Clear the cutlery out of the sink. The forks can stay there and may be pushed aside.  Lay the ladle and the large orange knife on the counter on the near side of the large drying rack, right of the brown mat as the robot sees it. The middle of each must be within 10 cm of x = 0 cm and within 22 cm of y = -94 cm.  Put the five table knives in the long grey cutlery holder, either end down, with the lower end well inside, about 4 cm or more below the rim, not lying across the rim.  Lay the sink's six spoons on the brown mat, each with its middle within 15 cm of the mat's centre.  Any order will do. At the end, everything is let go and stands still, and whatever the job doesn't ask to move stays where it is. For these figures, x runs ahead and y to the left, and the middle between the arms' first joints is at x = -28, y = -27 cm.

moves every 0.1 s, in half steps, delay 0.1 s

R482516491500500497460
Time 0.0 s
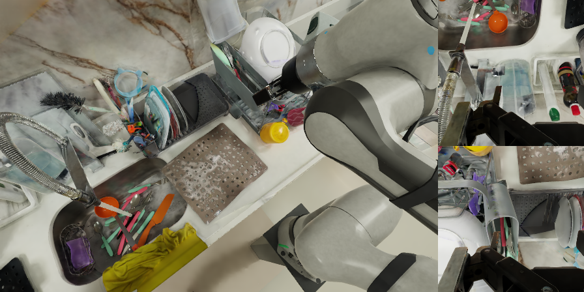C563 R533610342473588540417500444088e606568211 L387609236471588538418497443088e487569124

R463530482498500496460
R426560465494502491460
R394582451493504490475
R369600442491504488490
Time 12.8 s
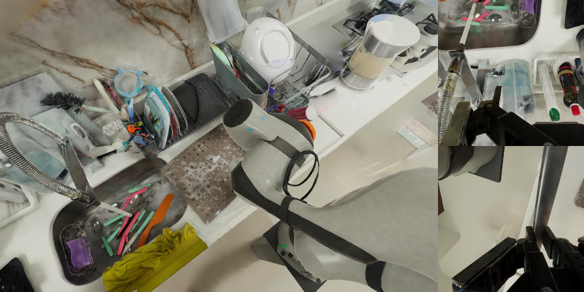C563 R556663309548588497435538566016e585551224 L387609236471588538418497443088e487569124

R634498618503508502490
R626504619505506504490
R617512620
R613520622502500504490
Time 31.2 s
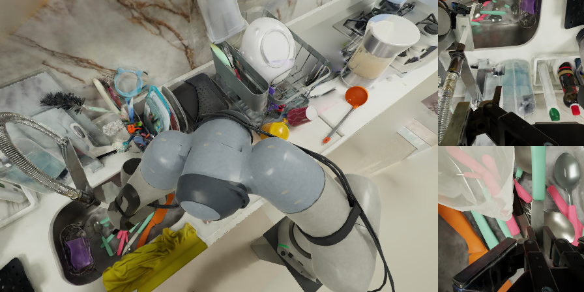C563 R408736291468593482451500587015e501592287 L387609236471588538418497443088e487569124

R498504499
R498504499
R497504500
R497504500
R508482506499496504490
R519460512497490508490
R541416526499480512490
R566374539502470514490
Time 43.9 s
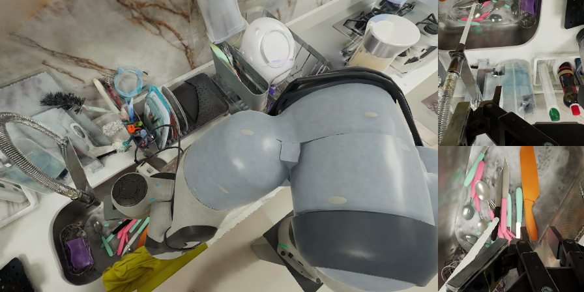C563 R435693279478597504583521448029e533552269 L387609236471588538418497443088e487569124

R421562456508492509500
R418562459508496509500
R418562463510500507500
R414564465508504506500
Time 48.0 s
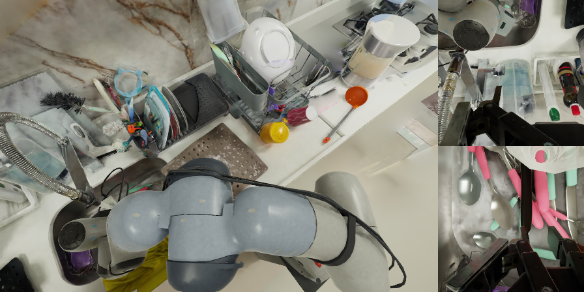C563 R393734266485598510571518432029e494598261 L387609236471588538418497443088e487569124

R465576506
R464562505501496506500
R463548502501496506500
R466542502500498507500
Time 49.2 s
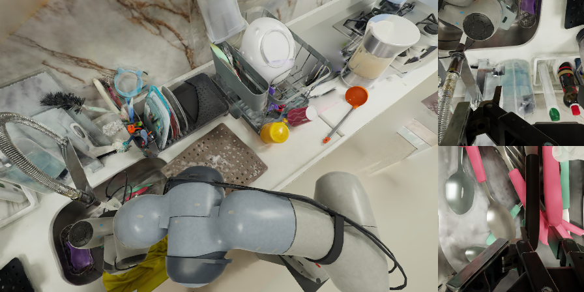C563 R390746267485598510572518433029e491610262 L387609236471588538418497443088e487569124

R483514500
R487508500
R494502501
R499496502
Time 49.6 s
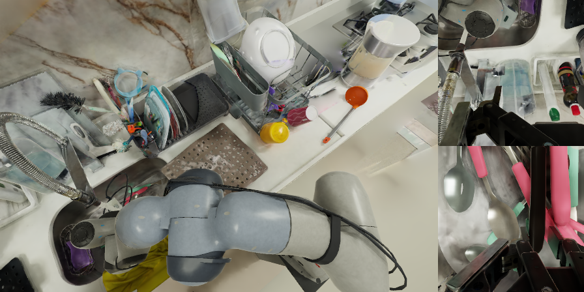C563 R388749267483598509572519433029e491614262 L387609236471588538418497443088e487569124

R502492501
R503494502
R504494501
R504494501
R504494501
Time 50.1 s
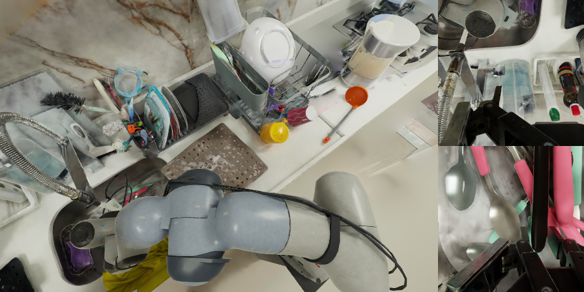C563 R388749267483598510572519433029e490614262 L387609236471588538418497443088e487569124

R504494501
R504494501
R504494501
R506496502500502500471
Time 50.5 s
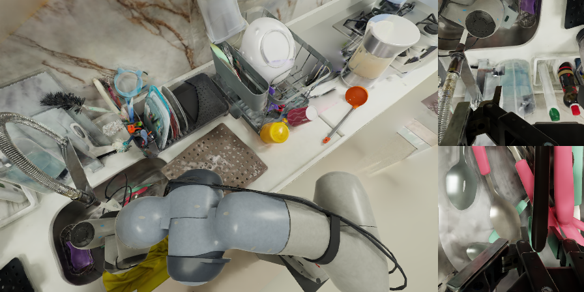C563 R387749267482598510572520434029e490614262 L387609236471588538418497443088e487569124

R506496502500502500471
R507498500500502500474
R507500500500502500483
R504500501500502500483
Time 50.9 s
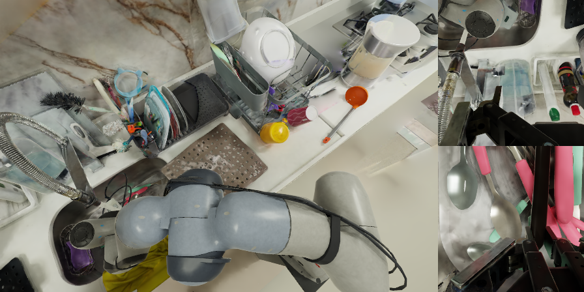C563 R388748267483598510572520434018e491614262 L387609236471588538418497443088e487569124

R503498500500502500483
R502498501
hold
hold
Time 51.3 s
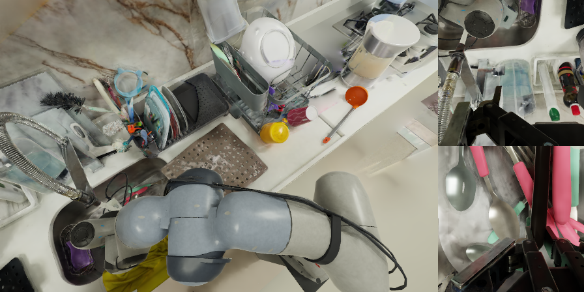C563 R388748267483598510572519433018e491613262 L387609236471588538418497443088e487569124

hold
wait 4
R490484503
R484464505504500501490
R491426498504504508490
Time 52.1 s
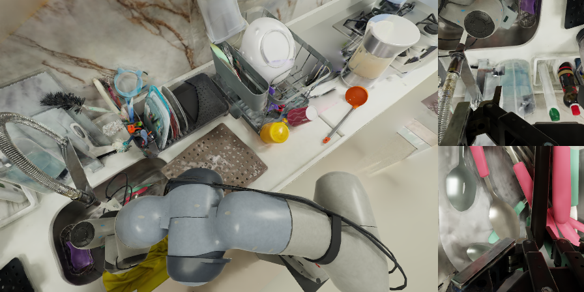C563 R388747267482598510572520433018e491612262 L387609236471588538418497443088e487569124

R501394488506510515490
R538364473502514517490
R573346462498518516490
R600346457493516510490
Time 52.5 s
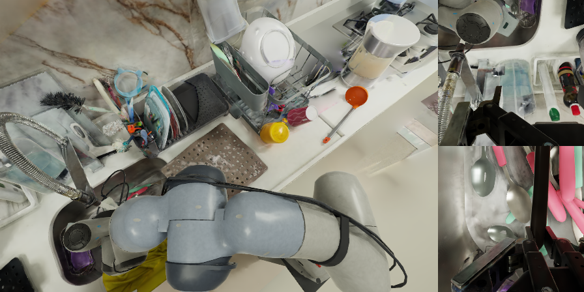C563 R386734266474596512566527430018e493601260 L387609236471588538418497443088e487569124

R613352462491516506490
R612366471490514503490
R602380477490514503490
R593390482489512502490
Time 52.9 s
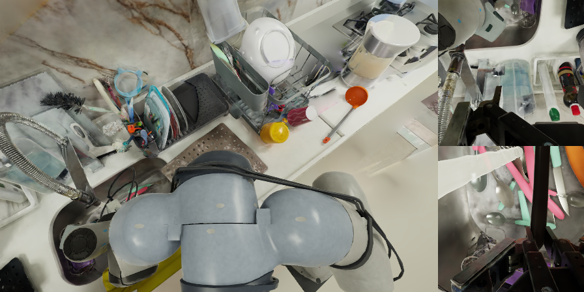C563 R398713260470595509559526424018e504578257 L387609236471588538418497443088e487569124

R586394485488512503490
R583394489488514503490
R579392494486516502490
R578390506484516501490
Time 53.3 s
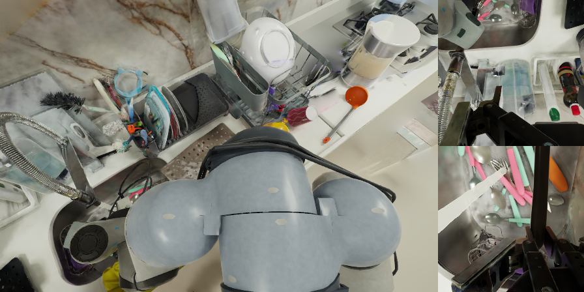C563 R411697259469595507555524420018e517563258 L387609236471588538418497443088e487569124

R575388516484516501490
R574390528486516499490
R572390537487514498490
R571390545488514496490
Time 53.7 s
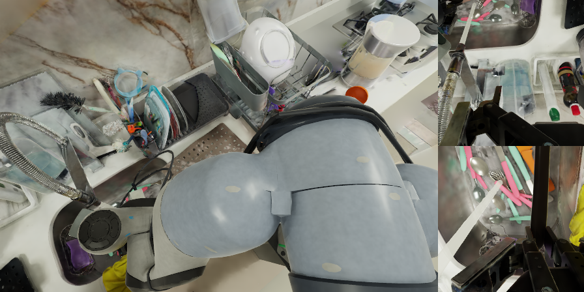C563 R422682262469595504546519413018e532552260 L387609236471588538418497443088e487569124

R569388551488514496490
R571382565488516496490
R575376573488516496490
R577372587490520497490
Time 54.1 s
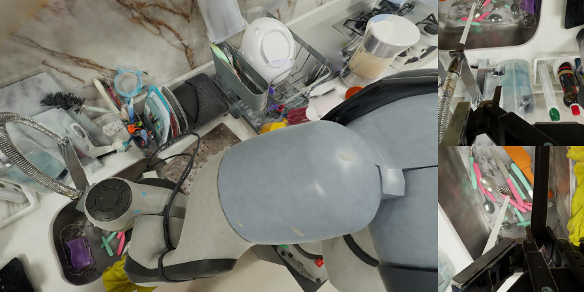C563 R433668272471596503537514408018e549545261 L387609236471588538418497443088e487569124

R580368597488524499490
R581370605490528500490
R579372609492530501490
R576378612495532504490
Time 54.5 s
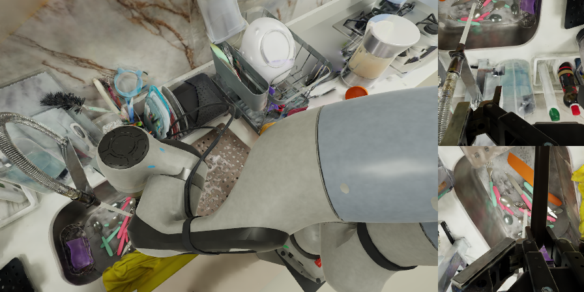C563 R446651289474596505523512403018e568542260 L387609236471588538418497443088e487569124

R573382617498534503490
R571388623502538504490
R567390630504540505490
R564390635506542505490
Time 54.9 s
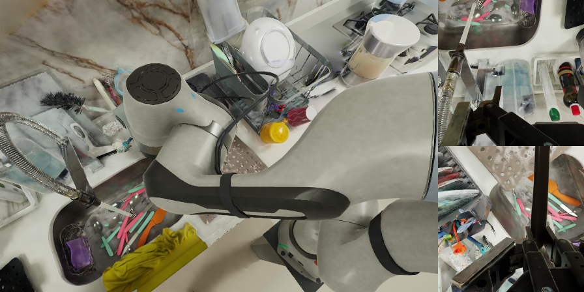C563 R459636308474596510505512401018e581542257 L387609236471588538418497443088e487569124

R562390641508542506490
R559390644508544506490
R560392647508546506490
R559394649510546507490
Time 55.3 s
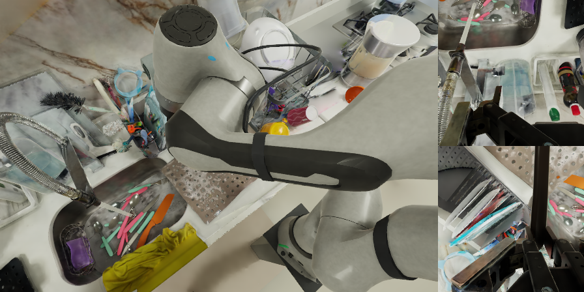C563 R471623330475595521481516403018e587544253 L387609236471588538418497443088e487569124

R559396651510546507490
R556402649510546510490
R554408648510546510490
R546420639510542510490
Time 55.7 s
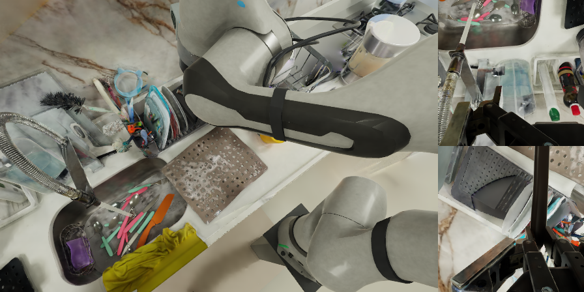C563 R483611352477592533457521412018e587544251 L387609236471588538418497443088e487569124

R538432633510538510490
R529442629509534512490
R523450632509532512490
R524454635509532514490
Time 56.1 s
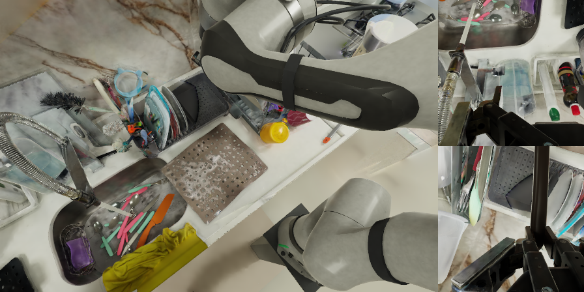C563 R494602369480589542439522424018e586543251 L387609236471588538418497443088e487569124

R524456638511532516490
R525458634511532516490
R524460628511530516490
R520464617509526514490
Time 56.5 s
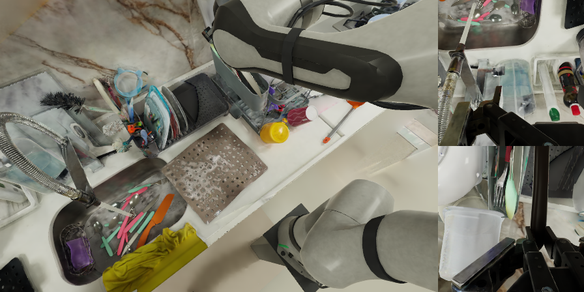C563 R502599385480585549425519436018e582543255 L387609236471588538418497443088e487569124

R516466609509522514490
R509470594508518513490
R505474586506516512490
R494478565504510508490
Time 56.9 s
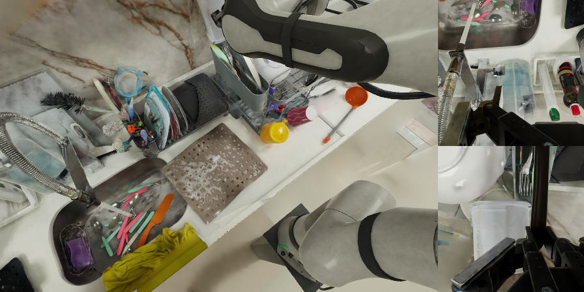C563 R508596396480581555417516446018e580542258 L387609236471588538418497443088e487569124

R486478549502506507490
R480480537
R479480532
R477480530
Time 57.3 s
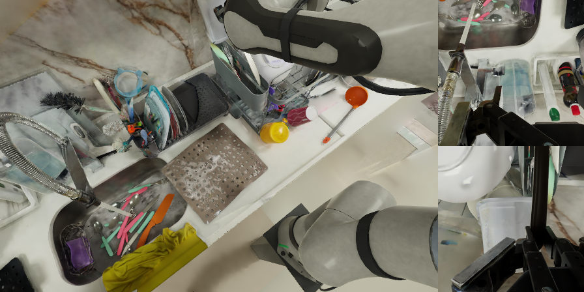C563 R509596400481581556415515449018e578542260 L387609236471588538418497443088e487569124

R478480529
R480482527
R483484522
R489486514
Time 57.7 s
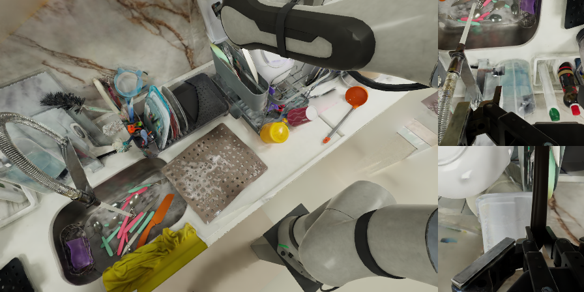C563 R508595402480580556415514450018e577542262 L387609236471588538418497443088e487569124

R494490505
R500494497
R500498493
R502500491
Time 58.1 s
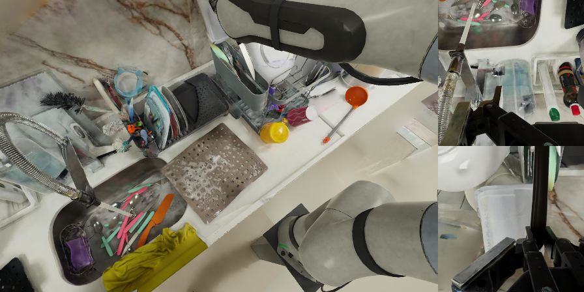C563 R506594405480580557414514450018e575542264 L387609236471588538418497443088e487569124

R502500491
R503500492
R504500491
R504500491
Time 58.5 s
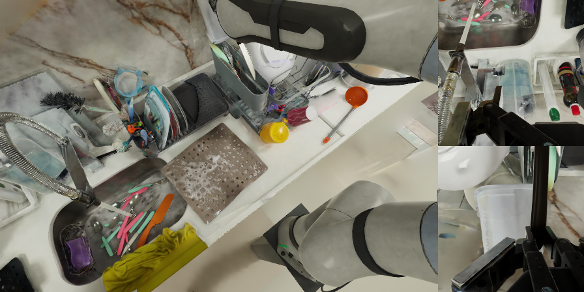C563 R506594404480580557415514450018e575542263 L387609236471588538418497443088e487569124

R504500491
R504500491
R504500491
R507518488
R511534486
R512550484
R512558487
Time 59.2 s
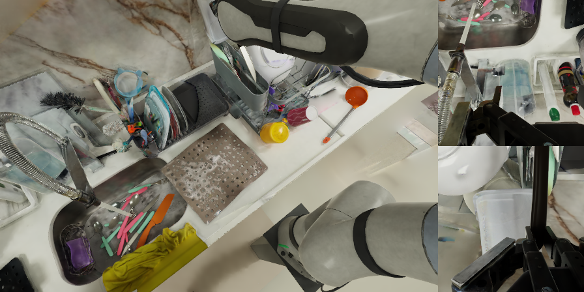C563 R507596403480581555415514449018e576542263 L387609236471588538418497443088e487569124

R511560488
R513560490
R514558488
R514556488
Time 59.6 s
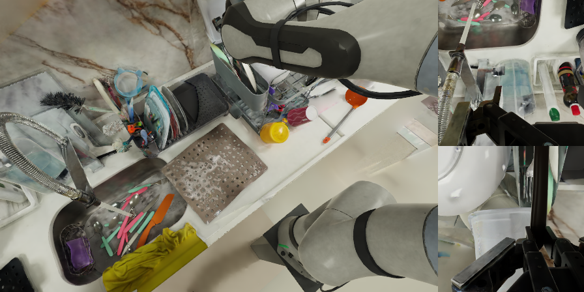C563 R508606401479581554415513449018e576542262 L387609236471588538418497443088e487569124

R514556488
R514554488506500499490
R516550489507502498490
R514544491507502498490
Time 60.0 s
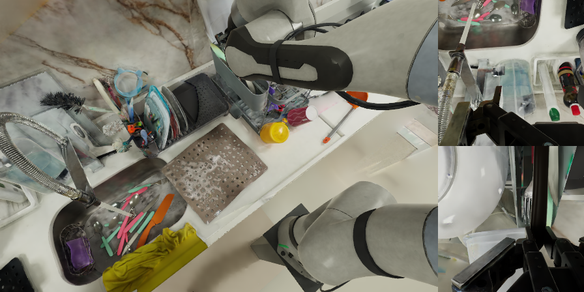C563 R509615398479581554415512448018e576542262 L387609236471588538418497443088e487569124

R513538492506502499490
R509532494504504501490
R505520496504504501490
R504508501506504499490
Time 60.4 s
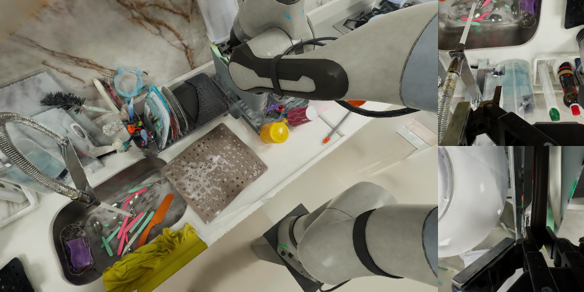C563 R511622397479581554416513448018e576542262 L387609236471588538418497443088e487569124

R502500504507504500490
R502498504504504501490
R502498504504504501490
R502498504504504501490
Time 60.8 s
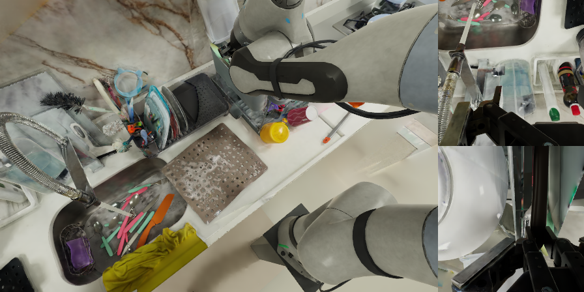C563 R511622396479581554416513448018e576542262 L387609236471588538418497443088e487569124

R502498504
hold
hold
hold
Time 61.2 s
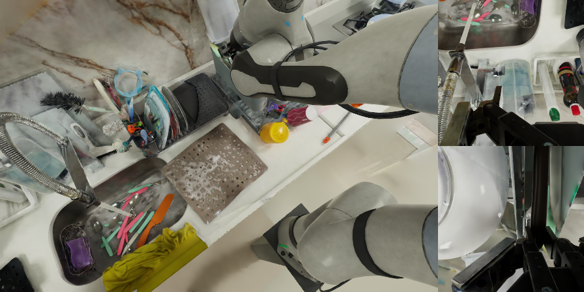C563 R511622397479580556415514449018e576542262 L387609236471588538418497443088e487569124

hold
hold
R500500500500500500514
R500500500500500500510
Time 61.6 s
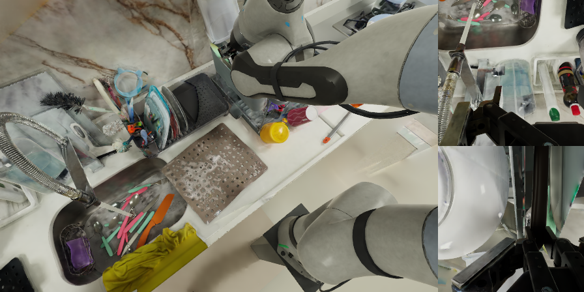C563 R511622397480580556415514449017e576542262 L387609236471588538418497443088e487569124

R500500500500500500510
hold
hold
hold
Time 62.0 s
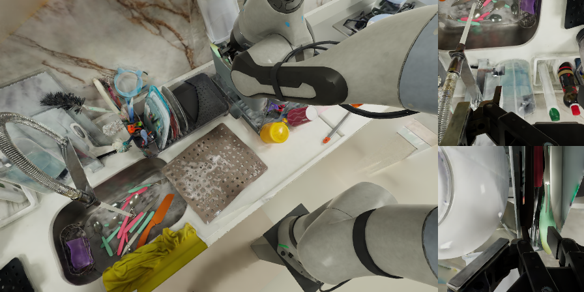C563 R511622397479580556415514449027e577542262 L387609236471588538418497443088e487569124

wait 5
R503480492
R506462485
R503446470497500500500
R500440457494502501500
R471472436487508508500
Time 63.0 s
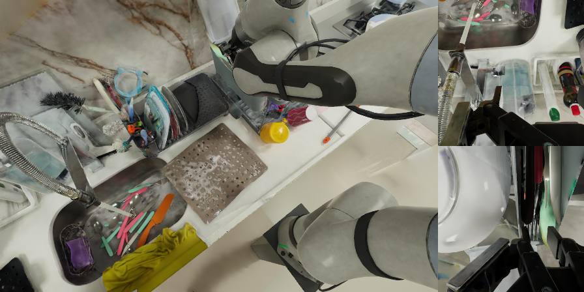C563 R512618395479580557415514450027e578542259 L387609236471588538418497443088e487569124

R444508418478512513500
R414558398468518519500
R395592384459522524500
R385608377456526525500
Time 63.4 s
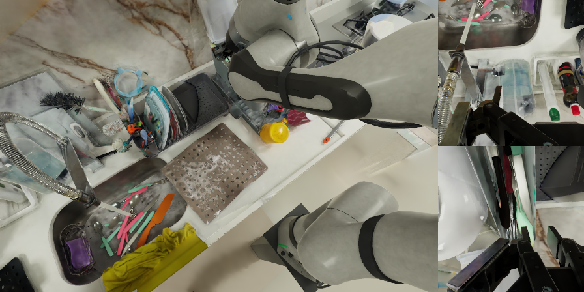C563 R506619384478583551410504456027e581542254 L387609236471588538418497443088e487569124

R382614377455528524500
R383616383454528521500
R382618387454530518500
R381620391455532516500
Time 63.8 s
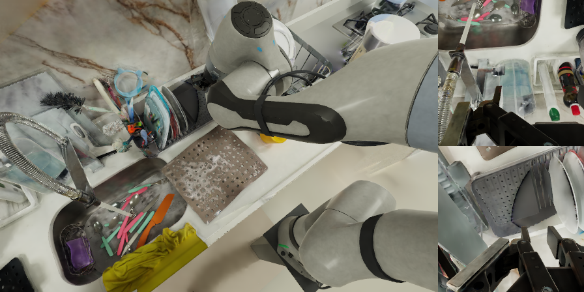C563 R491634365475589537406486470027e578542255 L387609236471588538418497443088e487569124

R379622392455534514500
R377624393456534512500
R375626397458534513500
R375628399460536510500
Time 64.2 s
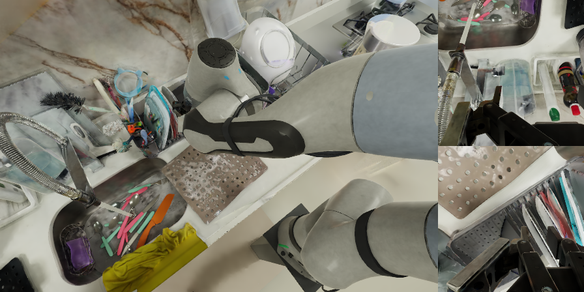C563 R476651347474594522403476491027e570542260 L387609236471588538418497443088e487569124

R379630402460536507500
R382626407462534504500
R383620415465534504500
R386616422467532500500
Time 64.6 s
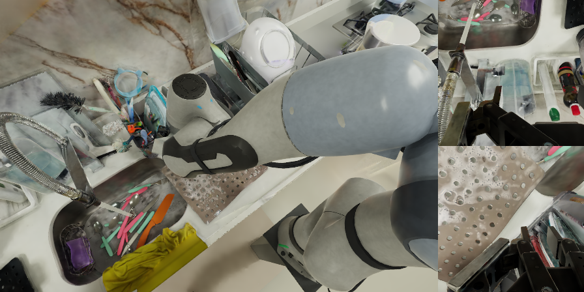C563 R463668331475596510404473513027e558544268 L387609236471588538418497443088e487569124

R387618423468532499500
R389622425470532497500
R390626423471532496500
R393632425474532495500
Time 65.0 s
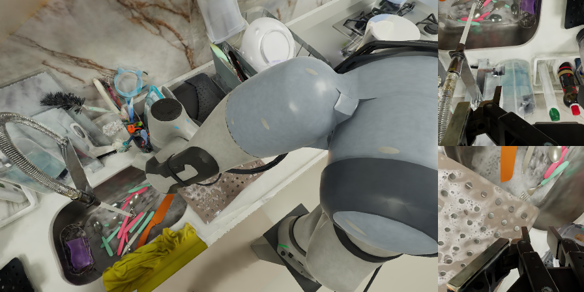C563 R450684319477597501407478531027e544549275 L387609236471588538418497443088e487569124

R394638428475532494500
R399644432477532490500
R402650437480530487500
R404660441485530484500
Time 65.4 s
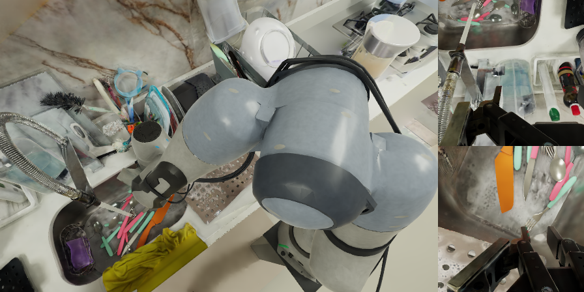C563 R439701308481598494413486547027e528558280 L387609236471588538418497443088e487569124

R406670445489528482500
R416666449494524481500
R426660455497520480500
R442632467501512486500
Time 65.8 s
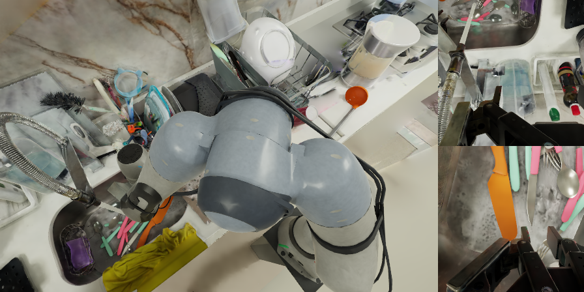C563 R428721299488599492419495559027e511573280 L387609236471588538418497443088e487569124

R457606478502508487500
R473570490502504491500
R482542497500502493500
R490526500
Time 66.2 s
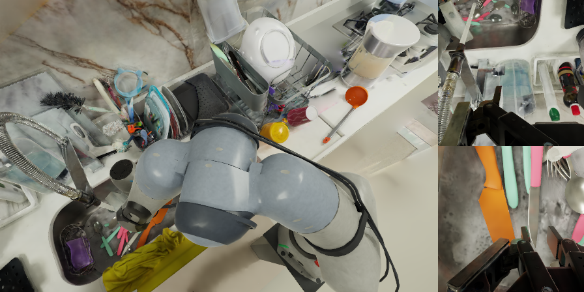C563 R423734296493600494422498562027e502584277 L387609236471588538418497443088e487569124

R496518499
R498520496
R500522493
R499522492
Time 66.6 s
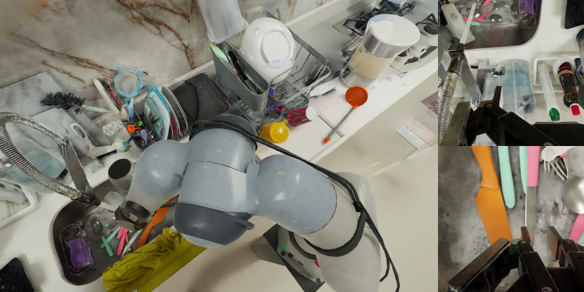C563 R422734297494600494422499562027e501586277 L387609236471588538418497443088e487569124

R496518495
R495514496
R497506498
hold
